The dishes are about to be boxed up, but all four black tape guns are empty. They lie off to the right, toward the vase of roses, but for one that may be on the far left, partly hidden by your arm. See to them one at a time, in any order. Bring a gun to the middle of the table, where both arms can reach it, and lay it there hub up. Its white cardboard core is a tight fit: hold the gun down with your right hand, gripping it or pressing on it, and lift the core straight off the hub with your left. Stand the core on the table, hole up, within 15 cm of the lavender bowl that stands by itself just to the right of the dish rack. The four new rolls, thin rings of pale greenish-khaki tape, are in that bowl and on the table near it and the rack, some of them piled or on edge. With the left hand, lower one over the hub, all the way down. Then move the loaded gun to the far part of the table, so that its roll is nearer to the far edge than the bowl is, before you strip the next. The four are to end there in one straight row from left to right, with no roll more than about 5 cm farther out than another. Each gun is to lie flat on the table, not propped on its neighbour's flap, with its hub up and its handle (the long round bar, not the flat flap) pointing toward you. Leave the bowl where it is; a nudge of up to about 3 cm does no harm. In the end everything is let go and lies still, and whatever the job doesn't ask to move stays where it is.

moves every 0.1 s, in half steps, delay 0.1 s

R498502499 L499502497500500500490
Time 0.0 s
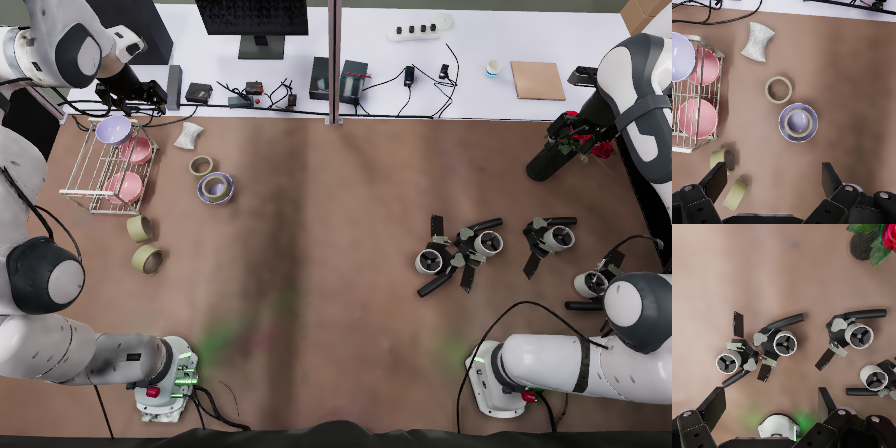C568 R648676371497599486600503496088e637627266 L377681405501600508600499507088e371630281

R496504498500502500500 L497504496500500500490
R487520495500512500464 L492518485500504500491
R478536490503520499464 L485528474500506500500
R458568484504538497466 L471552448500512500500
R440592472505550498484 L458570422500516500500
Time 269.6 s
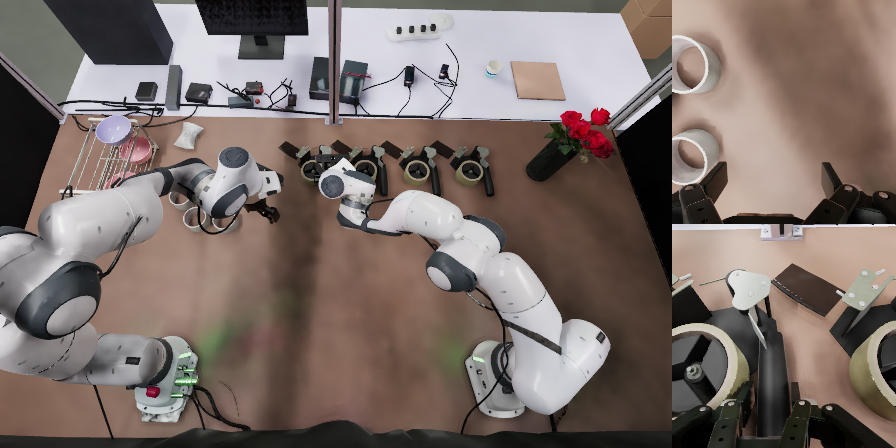C568 R501789419501582557600500499041e583693309 L442758363501600499588499453087e382630280

R505510498
R505510498
R505510498
R505510498
R505510498
R505508498
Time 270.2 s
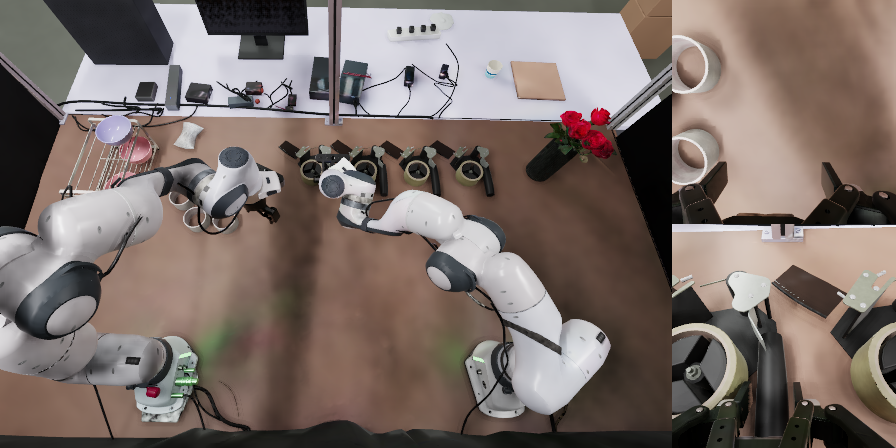C568 R501790419501582557600500499043e583693309 L442758363501600499588499453087e382630280

R503504499
R502498496
R500492496
R501478482
R501462469
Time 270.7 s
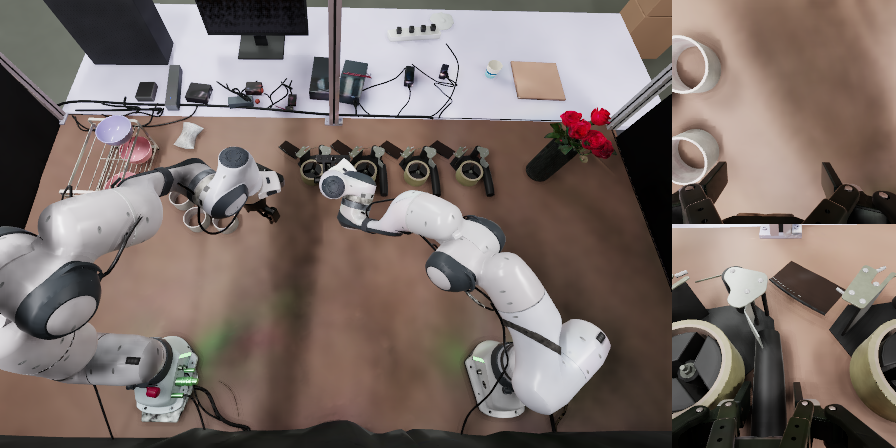C568 R501791419501582557600500499043e583692309 L442758363501600499588499453087e382630280

R502442451
R506424435
R511414429
R520412426
R536406426
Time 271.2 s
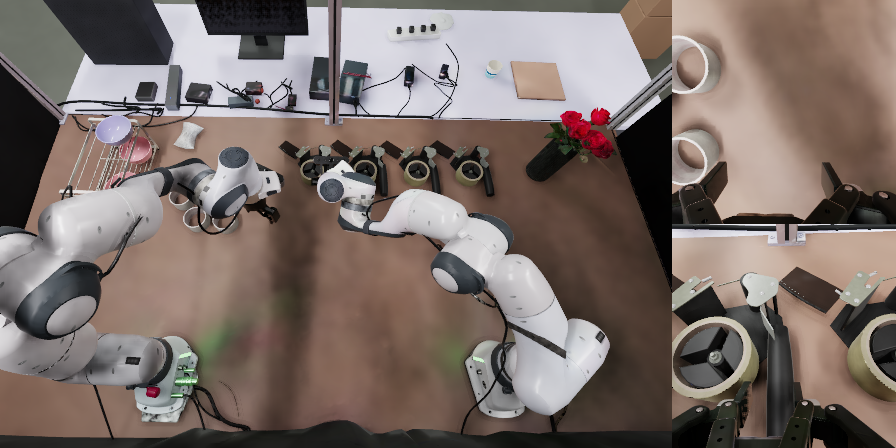C568 R499781411499582557600501499043e584680306 L442758363501600499588499453087e382630280

R549402427
R558396427
R562392424
R553412436
R546434445
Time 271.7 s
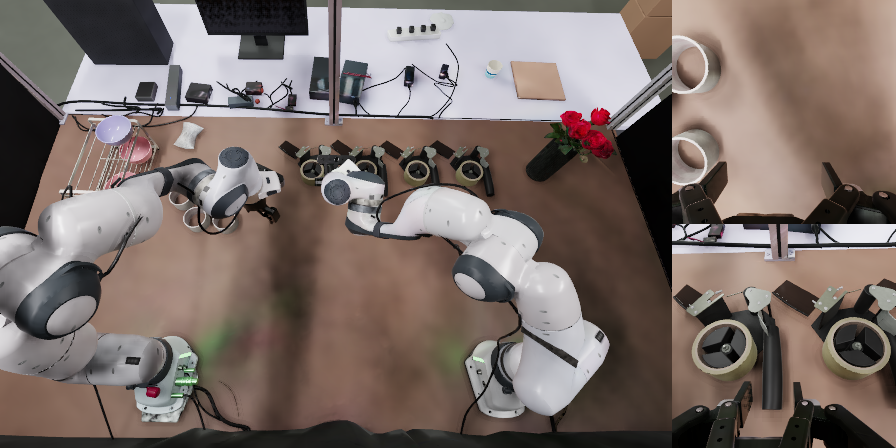C568 R504766402500582557600501499043e588664300 L442758363501600499588499453087e382630280

R533462461
R523482474
R515494485
R509496491
R507492492
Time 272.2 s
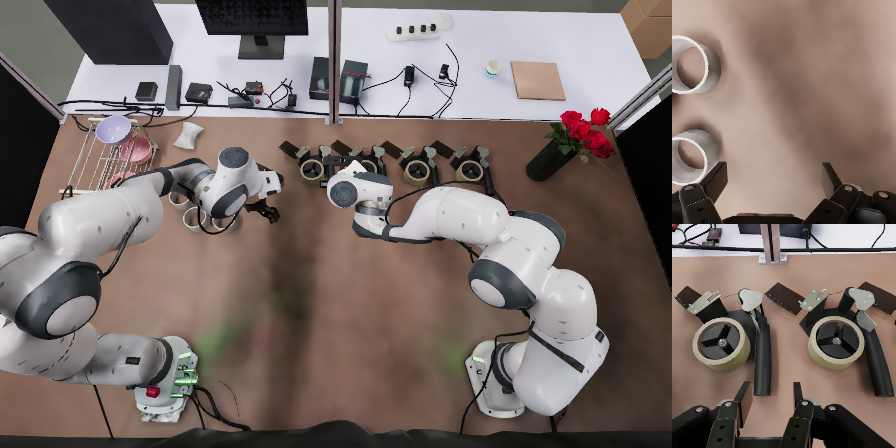C568 R508760397501582557600500499043e592656295 L442758363501600499588499453087e382630280

R504490493
R503490495
R503490495
R503492495
R502496496
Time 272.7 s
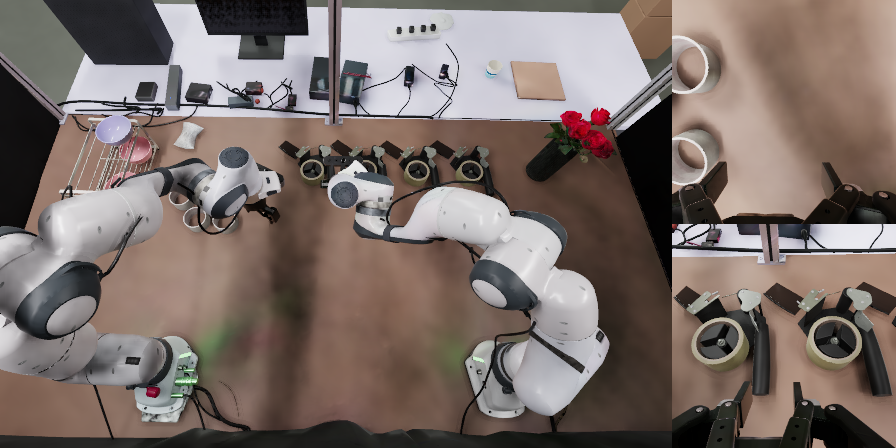C568 R509759397501582557600499499043e593655295 L442758363501600499588499453087e382630280

hold
hold
hold
hold
hold
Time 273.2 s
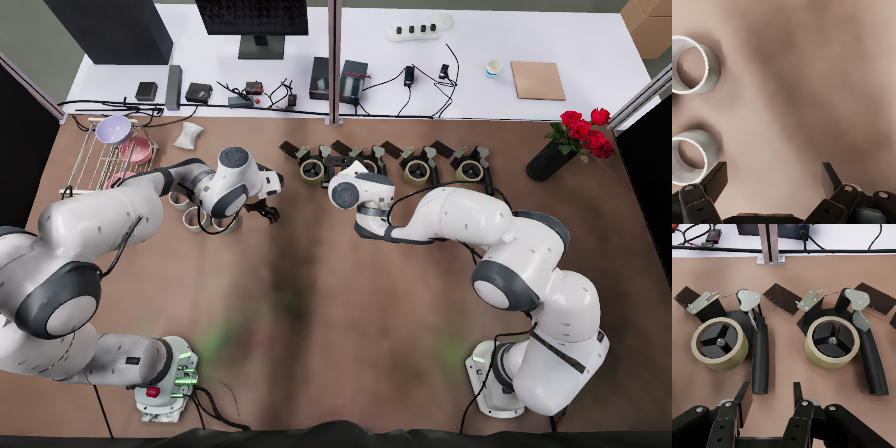C568 R509759396501582557600499499043e593654295 L442758363501600499588499453087e382630280

hold
hold
hold
hold
hold
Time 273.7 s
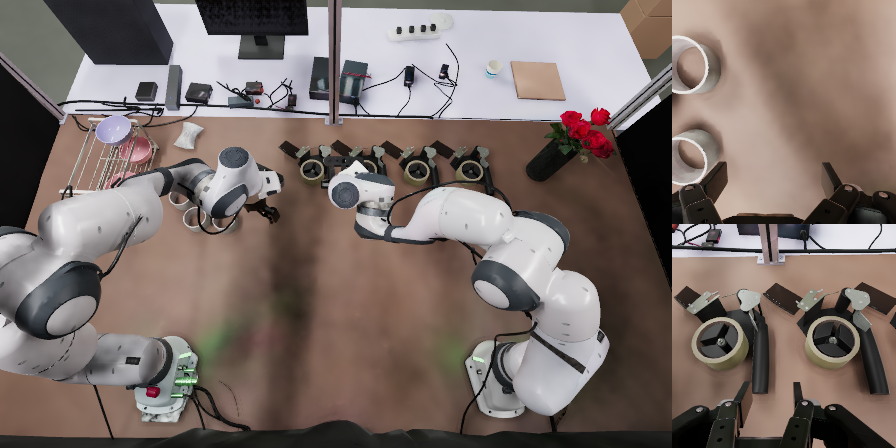C568 R509759396501582557600499499043e593654295 L442758363501600499588499453087e382630280

hold
hold
hold
hold
hold
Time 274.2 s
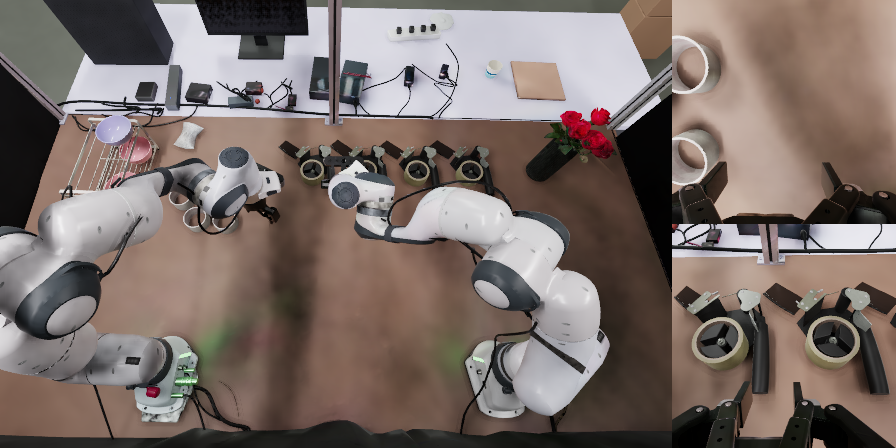C568 R509759396501582557600499499043e593654295 L442758363501600499588499453087e382630280

done
